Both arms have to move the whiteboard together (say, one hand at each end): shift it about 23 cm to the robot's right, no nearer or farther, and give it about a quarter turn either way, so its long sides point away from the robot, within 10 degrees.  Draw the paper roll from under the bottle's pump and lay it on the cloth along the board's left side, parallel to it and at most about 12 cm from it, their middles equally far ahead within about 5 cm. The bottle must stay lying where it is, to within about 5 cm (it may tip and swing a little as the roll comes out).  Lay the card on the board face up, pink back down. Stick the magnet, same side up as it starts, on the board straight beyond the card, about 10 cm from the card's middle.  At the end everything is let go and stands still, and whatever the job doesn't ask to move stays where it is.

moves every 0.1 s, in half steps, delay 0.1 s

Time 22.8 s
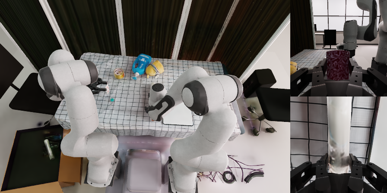C557 R524773385499600499600501498040e564619331 L444718408600502495495500400043e430629355

R521496483504504496490 L498506502
R523496483502504496520
R523496485502504496520
R523494485502506496532 L500496500
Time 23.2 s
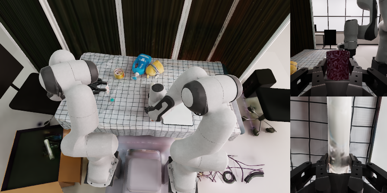C557 R524773384499600499600501499044e564619331 L443719409600502495495500400043e430630357

R521494485502504498525 L502494500
R517468485502504498516 L502496498
R511442489 L502496498
R498412496498506502500 L502496498
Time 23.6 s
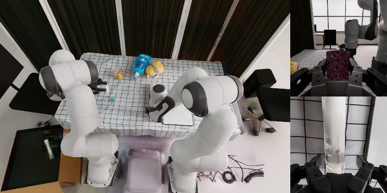C557 R526772383499600499600501496074e563618328 L443719409600502495495500400043e430630357

R490390503492508504500 L502496498
R471394510481516515500 L502496498
R447406517472526528500 L502496498
R416426531459536543500 L502496498
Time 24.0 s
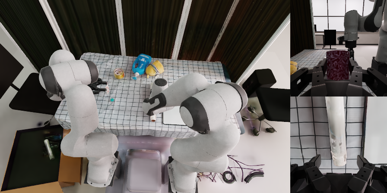C557 R524759383495600496599504488075e559613314 L443719409600502495495500400043e430630357

R390442541451542555500 L502496498
R377454548444546564500 L502496498
R371462554442548570500 L502496498
R367468556440550574500 L502496498
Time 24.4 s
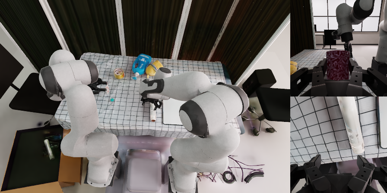C557 R512748386473595482591519463075e559613312 L443719409600502495495500400043e430630357

R366468560440552574500 L502496498
R364464561440552574500 L502496498
R364456563440554574500
R364450565440554572500
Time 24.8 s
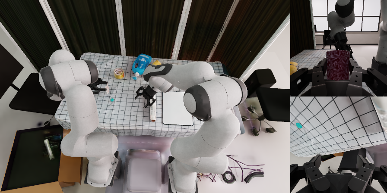C557 R496743392440575472569531435075e565617327 L443718409600502495495500400043e430630357

R366444564440554572500
R366438566442554572500
R368434568442556574500
R372432570444556574500
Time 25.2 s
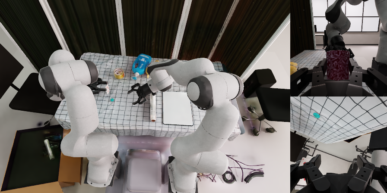C557 R480738398414546476538526411075e570624339 L444718409600501495495500400043e430630356

R376430574444556574500
R384436571454550565500
R390440569462542559500
R402452560479530543500
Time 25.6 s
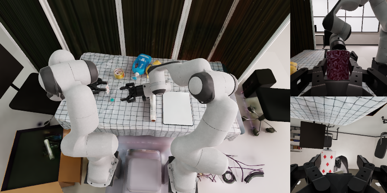C557 R463732403402517492509507401075e574631348 L444718409600501495495500400043e430629356

R407462554490520531500
R409472550497514522500
R409476548501512516500
R429478545501510514500
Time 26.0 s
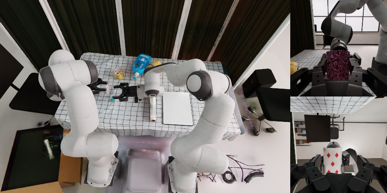C557 R451730405400507498502499400075e573637354 L444718409600502495495500400043e430629356

R453480543501510514500
R473480544501510514500
R487482545501512514500
R489482545501512514500
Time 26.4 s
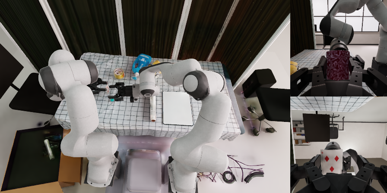C557 R445729405400506498502500400075e570639356 L444718409600502495495500400043e430629356

R489482543501512514500
R490484535501510512500
R491490523501506510500
R495494510500502506500
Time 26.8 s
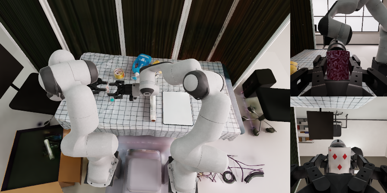C557 R444728410400503502498500400075e570641357 L444718409600502495495500400043e430629356

hold
hold
R502498494
R502498494
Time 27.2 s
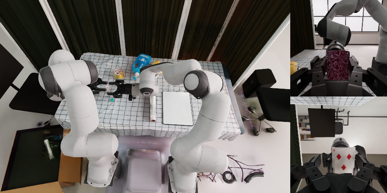C557 R444727411400500503497500400075e572643359 L444718409600502495495500400043e430629356

R502498494
R504498494
R504498496
R504500496
R504500496
R504500496
R497502488500500498500
R493504480500502496500
R493506480
R493506484
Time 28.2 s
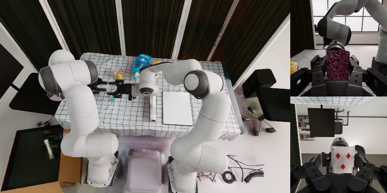C557 R443727410400500503497500400075e571643359 L444718409600502495495500400043e430629356

R493506490
R496504494
R496504496
R496504496
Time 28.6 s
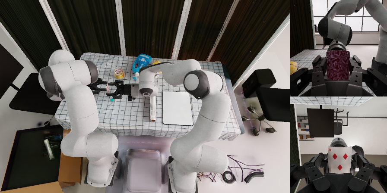C557 R443727409400500503497500400075e571642358 L444718409600502495495500400043e430629356

R498504494
R498502496
hold
hold
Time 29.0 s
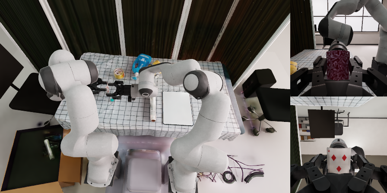C557 R443728409400501504496500400075e570642358 L444718409600502495495500400043e430629356

hold
hold
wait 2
R500502500500500502475
R500502500500500502475 L498500500
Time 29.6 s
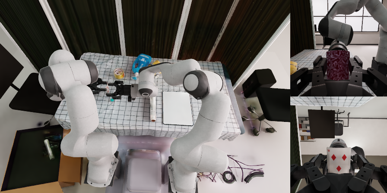C557 R443727409400502504496500400074e570642358 L444718409600502495495500400043e430629356

R500502500500500502463
R500502500500500502478 L496500500
R500502502500500502486 L496500500
R500502500500500502492
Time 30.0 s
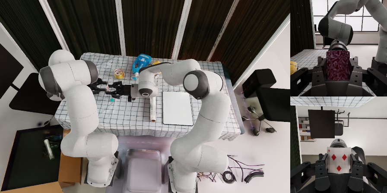C557 R443727409400502504496500400043e570642358 L444719409600502495495500400043e430629356

R498502500500500502492 L496500500500500498527
R498500500500500502492 L494500500500500498527
L494500500500500498527
L494500500500500498521
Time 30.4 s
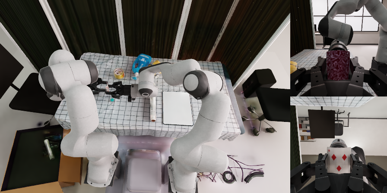C557 R443727409400502504496500400043e570642358 L444719409600502495495500400055e430629356

R524500501 L470500502500500498509
R548500499 L446500501
R590504494500500492490 L427512519496496504482
R624506488499500482490 L416528535495492512482
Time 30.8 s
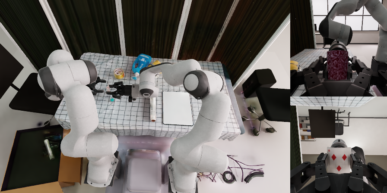C557 R445728409400501505495500400043e571641357 L440718409600503496496500400070e429630356

R657516476499496458490 L440560570490486529483
R678522463498494438490 L468590600485480545500
R688528454495494420490 L496608625483476555500
R689532450494494408490 L515610639482472559500
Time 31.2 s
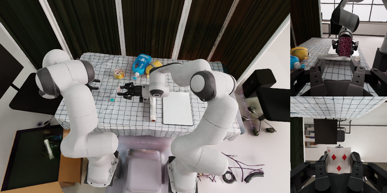C557 R465733409401514506494500400043e576633349 L429724418598520504505496400052e427631357

R689534450494496404490 L521608641482470561500
R691534452496498402490 L519604639482468561500
R694536454496500404490 L514600635484468561500
R696540458496502406490 L508600634484466561500
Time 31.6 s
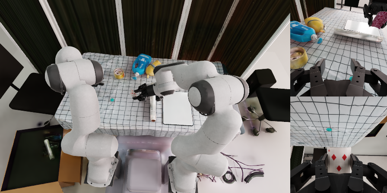C557 R492739404416554503497500400043e569618328 L431740438584552513521491403052e436631359

R694540460496504408490 L506604634484466561500
R692540464496504410490 L506612634484466561500
R690540468498504410490 L506618632484468561500
R691538470501504412490 L506624632484470559500
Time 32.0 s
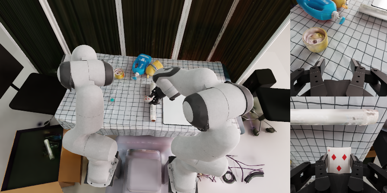C557 R519746398447585500498499400043e562613314 L432751457559578521539495408052e447633362

R689536474501506416490 L510614602487478543500
R685536476503506422490 L512602571490486529500
R673540485504506438490 L511590541493494516500
R658544492505504454490 L508576526495496508500
